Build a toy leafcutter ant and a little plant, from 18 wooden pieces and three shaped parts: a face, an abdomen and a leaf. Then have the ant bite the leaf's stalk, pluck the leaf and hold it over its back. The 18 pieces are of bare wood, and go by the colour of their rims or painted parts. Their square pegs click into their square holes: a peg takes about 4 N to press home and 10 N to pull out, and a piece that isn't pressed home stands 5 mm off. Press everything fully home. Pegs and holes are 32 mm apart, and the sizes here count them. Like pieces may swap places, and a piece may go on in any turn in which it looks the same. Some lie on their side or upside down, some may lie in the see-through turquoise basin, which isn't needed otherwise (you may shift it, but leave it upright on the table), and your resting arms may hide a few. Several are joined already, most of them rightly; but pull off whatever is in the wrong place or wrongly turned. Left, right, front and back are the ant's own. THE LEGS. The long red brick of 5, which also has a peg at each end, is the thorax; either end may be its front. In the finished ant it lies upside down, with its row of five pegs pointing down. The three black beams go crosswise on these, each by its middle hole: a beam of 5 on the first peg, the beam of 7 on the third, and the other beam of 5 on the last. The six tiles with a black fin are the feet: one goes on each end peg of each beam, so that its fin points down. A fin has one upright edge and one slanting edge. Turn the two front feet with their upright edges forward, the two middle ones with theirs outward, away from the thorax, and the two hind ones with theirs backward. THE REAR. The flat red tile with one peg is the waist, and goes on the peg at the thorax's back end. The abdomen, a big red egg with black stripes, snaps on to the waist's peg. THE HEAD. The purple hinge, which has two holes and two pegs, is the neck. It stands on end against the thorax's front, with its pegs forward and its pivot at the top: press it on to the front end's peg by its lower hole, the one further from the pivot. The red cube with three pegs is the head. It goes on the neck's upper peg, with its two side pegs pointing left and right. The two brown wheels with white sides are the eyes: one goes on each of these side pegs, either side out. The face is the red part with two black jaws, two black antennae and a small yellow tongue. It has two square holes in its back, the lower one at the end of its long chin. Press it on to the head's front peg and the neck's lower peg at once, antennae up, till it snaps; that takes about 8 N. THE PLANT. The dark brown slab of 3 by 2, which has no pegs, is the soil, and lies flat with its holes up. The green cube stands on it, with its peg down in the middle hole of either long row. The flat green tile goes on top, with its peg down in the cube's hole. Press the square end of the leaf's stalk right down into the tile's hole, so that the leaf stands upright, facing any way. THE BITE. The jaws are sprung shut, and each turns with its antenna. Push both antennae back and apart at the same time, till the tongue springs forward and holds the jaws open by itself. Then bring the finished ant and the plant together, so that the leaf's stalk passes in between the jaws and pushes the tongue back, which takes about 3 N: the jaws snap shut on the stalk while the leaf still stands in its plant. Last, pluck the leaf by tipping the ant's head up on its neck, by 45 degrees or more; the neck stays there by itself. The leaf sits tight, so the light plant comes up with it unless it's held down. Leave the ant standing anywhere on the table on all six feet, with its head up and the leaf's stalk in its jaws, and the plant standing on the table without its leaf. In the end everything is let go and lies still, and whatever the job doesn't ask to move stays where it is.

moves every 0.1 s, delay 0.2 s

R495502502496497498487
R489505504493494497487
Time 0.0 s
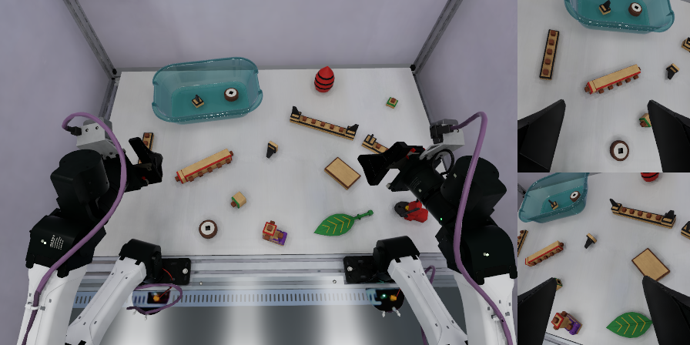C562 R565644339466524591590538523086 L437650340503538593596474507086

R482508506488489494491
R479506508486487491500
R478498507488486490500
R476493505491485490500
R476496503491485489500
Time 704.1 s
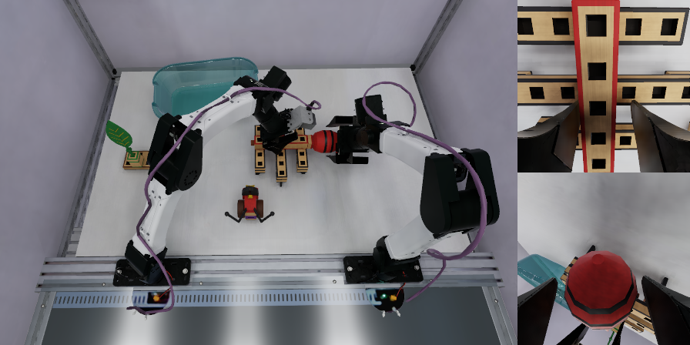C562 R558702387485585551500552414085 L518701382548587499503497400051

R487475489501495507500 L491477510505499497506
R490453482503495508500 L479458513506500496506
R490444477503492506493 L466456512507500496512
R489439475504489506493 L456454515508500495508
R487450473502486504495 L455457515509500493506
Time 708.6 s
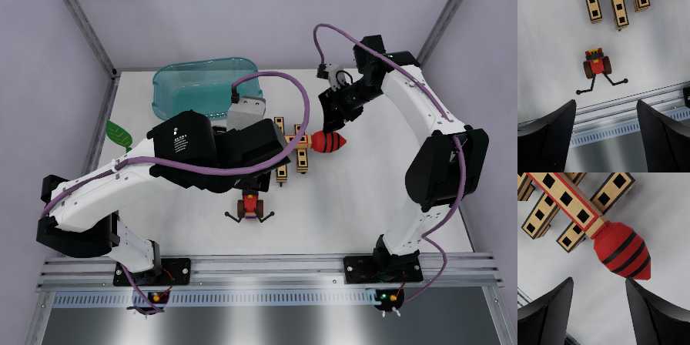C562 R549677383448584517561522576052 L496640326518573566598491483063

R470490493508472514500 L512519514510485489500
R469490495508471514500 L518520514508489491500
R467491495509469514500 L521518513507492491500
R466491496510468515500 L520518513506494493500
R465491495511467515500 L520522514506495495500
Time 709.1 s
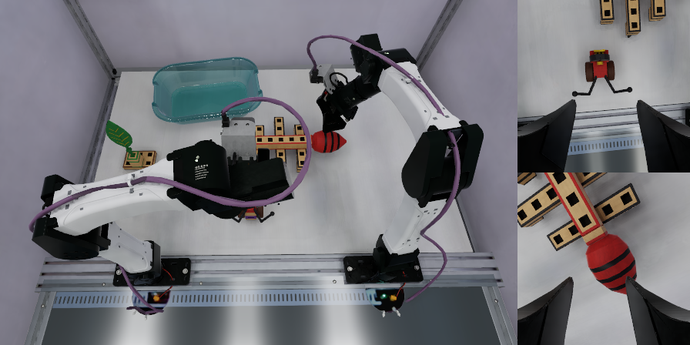C562 R548677385444582513539512591052 L496652325508571570600492496063

R465493493510469516500 L517526513505496497500
R465494492508472516500 L515531512504497498500
R464496491507474516500 L512534511503497498500
R460508489504479515500 L510534512503497497500
R454518488501483515500 L510534513502497496500
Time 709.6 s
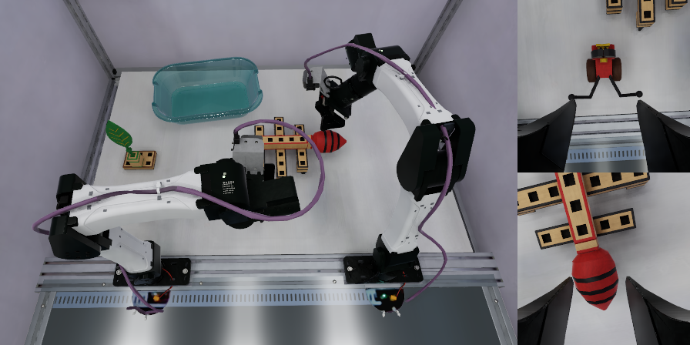C562 R545679387440579507512500599052 L496667325502572569600501497063

R452526487499486515500 L510531514502497496500
R456524487498489515500 L512520513502498494500
R464513490498491514500 L515515516503499493500
R471502491498493514500 L516512518504499493500
R474495490498494514500 L515511520504499494500
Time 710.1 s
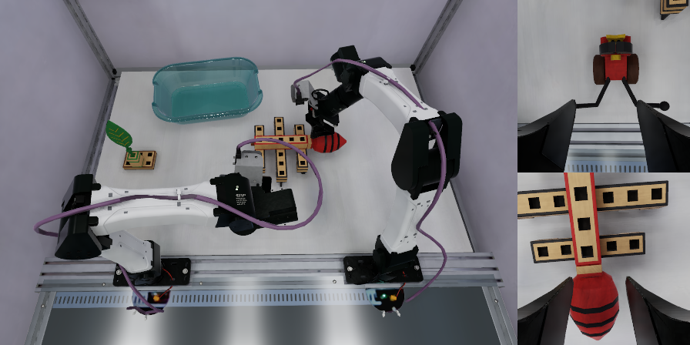C562 R538688386439579503501498600052 L493682326497575567600505499063

R475495488496494514500 L515508519505499494500
R476496486495494514500 L515506518505500494500
R476496484495493513500 L514504516505500494500
R476496484495494513500 L513503516505500494500
R476496484495494513500 L514501516505500494500
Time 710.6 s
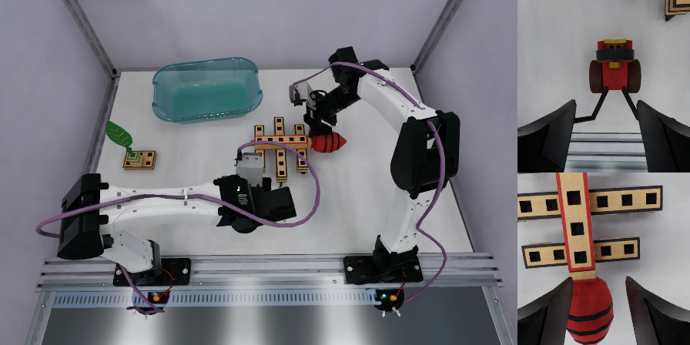C562 R538688388438578505501495600052 L494688329497575566600505499063

R476496484495493513500 L513501516505499495500
R476496484494493513500 L513500516505499495500
R476496484494493513500 L512498515505499495500
R476496484494494513500 L511497513505499495500
R476496484494493513500 L511494512505499495500
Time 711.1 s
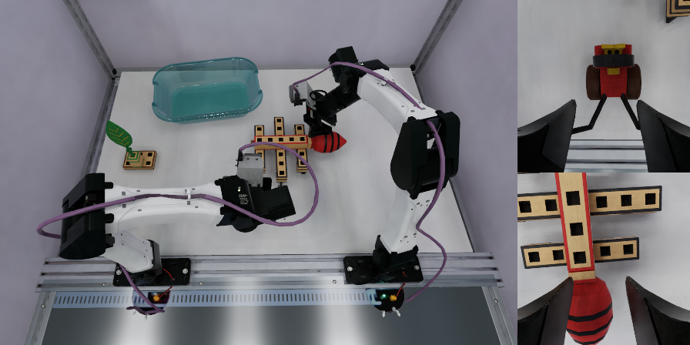C562 R538688388438578505501495600052 L494691331497575566600504499063

R476496484495493513500 L511493512504499495500
R476496484495494513500 L511493512504499495500
R476496484495493513500 L511493511505499495500
R476496483494493513500 L511493511505499495500
R476496483494494513500 L511493511505499496500
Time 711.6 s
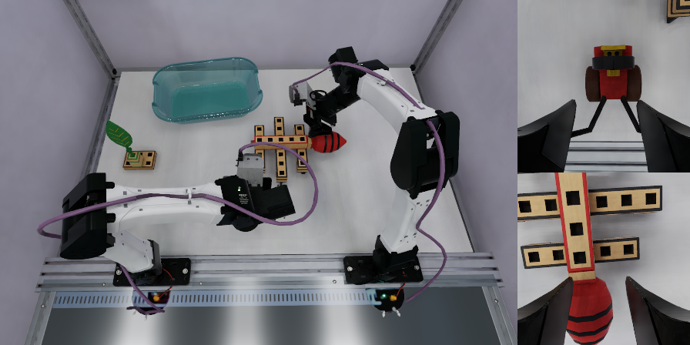C562 R538688388438578505501495600052 L494692331498575566600504499063

R476496483494493513500 L510493511505499496500
R476496483494493513500 L510493511505499496500
R476495483494493513500 L510492511505499495500
R476496483494493513500 L510492511505499495500
R476495483495494513500 L510492511505499495500
R476496483494493513500 L510492511505499495500
R476496483494493513500 L510492511505499495500
R476496483494493513500 L509492510505499496500
R476496483494493513500 L507493509504499497500
R476496483494493513500 L504494507504500498500
R477496484495494513500 L503494507504499499500
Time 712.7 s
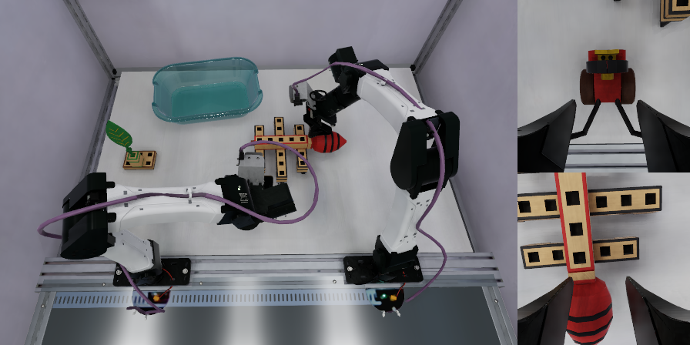C562 R537688388438578505501495600052 L496691332500574567600501499063

R481496485495495512500 L502494506504499499500
R485496488496496510500 L501494506503499500500
R488493493497497509500 L501494506503499500500
R488493494498497509500 L501495505503499500500
R489493494498497508500 L501494505503499500500
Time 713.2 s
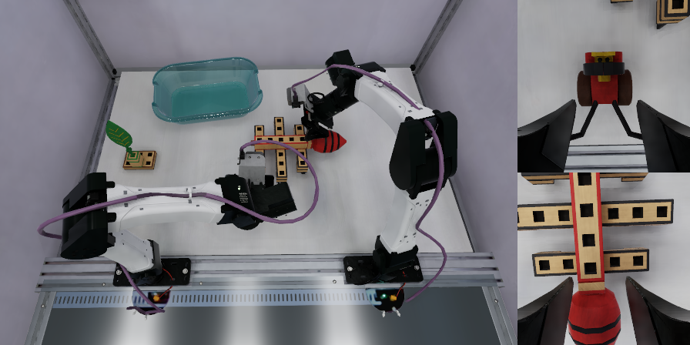C562 R535689385435576500498498600052 L496691332500574567600500499063

R489493494498498508500 L501494505503499500500
R483505493498498508500 L501494505503499500500
R479515493497498508500 L502494505503499500500
R476521492497498508500 L502495505503499500500
R477516496498499508500 L502495505503499500500
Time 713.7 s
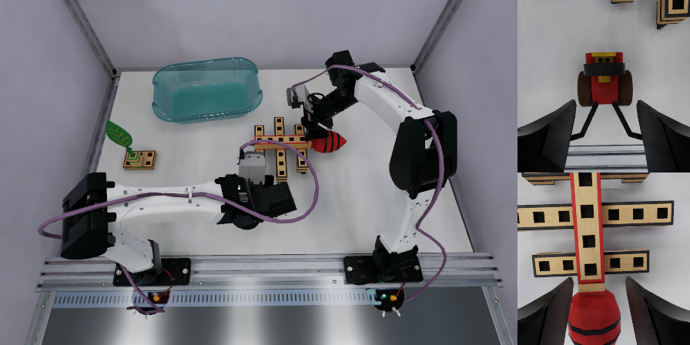C562 R534691384434576499497498600052 L496691332500574567600500499063

R479512499499500508500 L502495504
R481508500499501508500 L502494504
R483507500499501508500 L502494504
R484507499498501508500 L502495504
R485506498498501507500 L502495504
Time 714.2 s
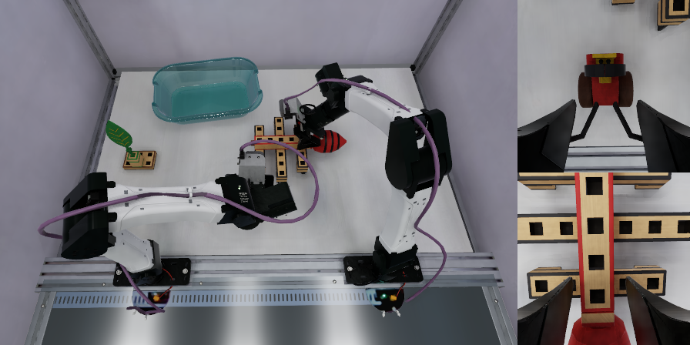C562 R529698383434575499496498600052 L496691333500574568600501499063

R486505498497501507500 L502495504
R486504497497501507500 L502495504
R486506496498500507500 L502494504
R486506496498500506500 L502495503
R487506496498499506500 L503495503
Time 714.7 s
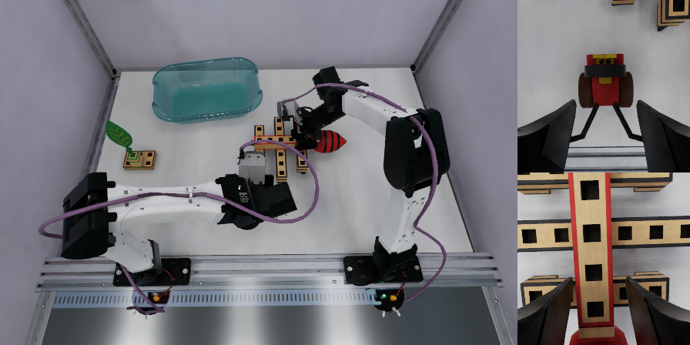C562 R528701384433574500498499600052 L496691333500573568600501499063

R488506496498499505500 L503495502
R488505495498498505500 L503495502
R488505495498498505500 L503495502
R488505495498498505500 L503495502
R489506495498498505500 L503495502
R489506495498498505500 L503495502
R490506495498498505500 L503495502
R490505495498498505500 L502496501
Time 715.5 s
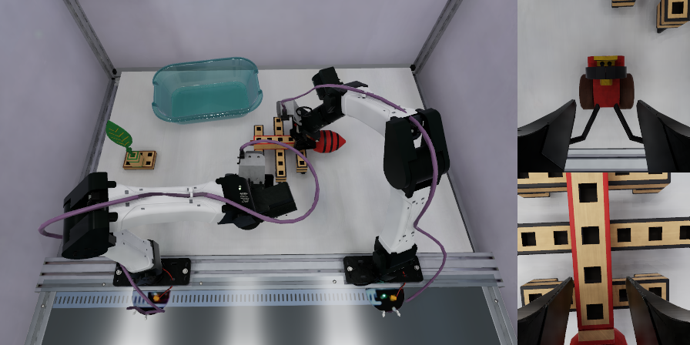C562 R527701384432574500499499600052 L496691333499573569600501500063

R490505495498498505500 L501497501
R490506495498498505500
R490506495498498505500
R490506495498498505500
R489506495498498505500
R488506495498498505500
R488506495498498505500
R488506495498498505500
R488506495498498505500
R488506495498498505500
R488506495498498505500
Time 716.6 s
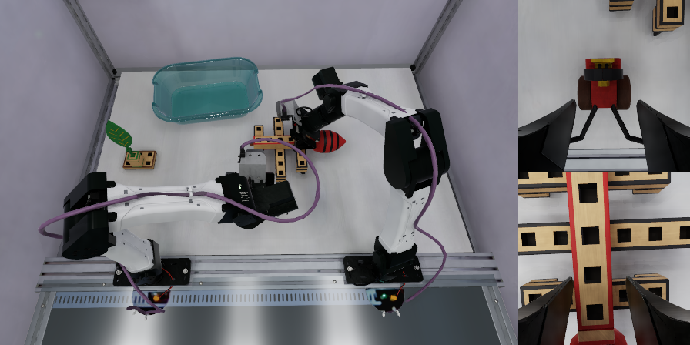C562 R527701384432574500499499600052 L497690334500572569600501500063

R491502496498499505500
R495499497498500504500
R496498497498500504500
R496498497498500504500
R496498497498500504500
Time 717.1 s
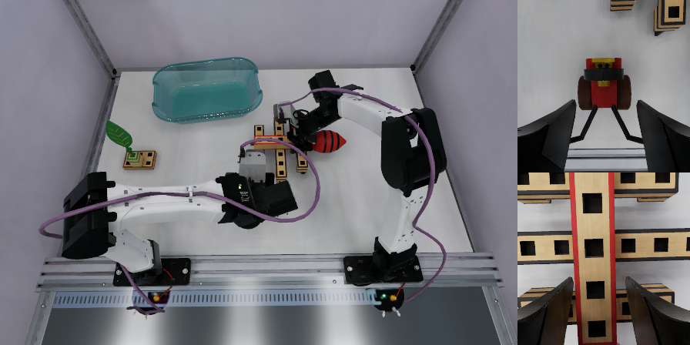C562 R525703383431573499497498600052 L497690334500572569600501500063

R496498497498500504500
R496497497497500504500
R496497497498500504500
R497497497498500504500
R497497497498500504500
R497497497498500503500
R497497497497500503500
R497497497497500503500
R497497497498500503500
R497497497498500503500
R497496497498500503500
R498497497498500503500
R498497497498500503500
R497497497498500503500
R497497497498500503500
R497497497498500503500 L500512508
R497497497498500503500 L500521514
R497497497498500503500 L500528518
R498497497498500503500 L498530513
R498497498498500503500 L499528508499502501500
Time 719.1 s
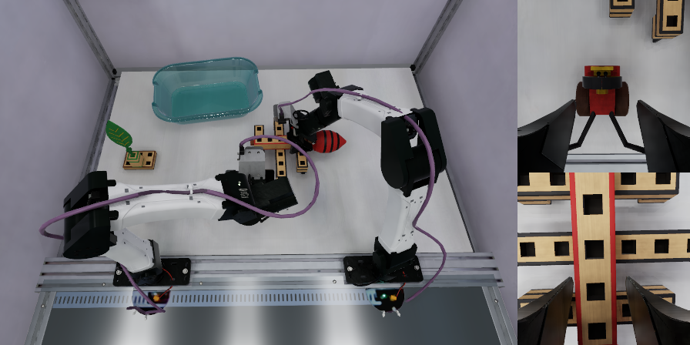C562 R525703383431572498497499600052 L496693338498571570600499503063

R498497499 L501524506
R499497499 L500523505
R499497499 L499522504499503501500
R499498500 L499521502498503501500
R499498499 L499520500498503501500
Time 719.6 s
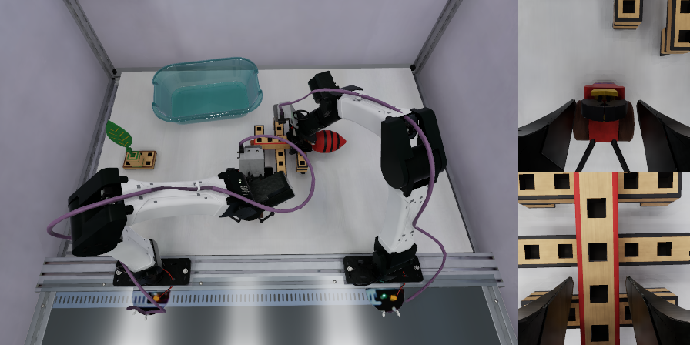C562 R524703383430571498496500600052 L496698342498571571600499503063

R500498500 L498520500498503501500
R500498500 L498520500497503501500
R500498500 L497519499497503501500
R499498500 L498516497497502501500
R499498500 L498515495497503501500
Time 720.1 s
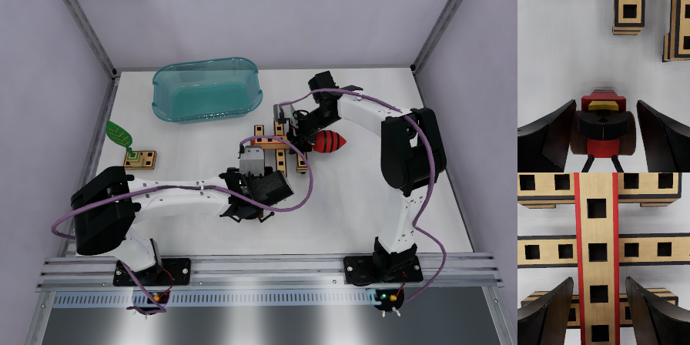C562 R524703383430571498496500600052 L497700345499570572600499503063

R499498500 L498514493497503501500
R500498500 L498513493497503502500
L497513493496503502500
L497513493496503502500
L497512493496503502500
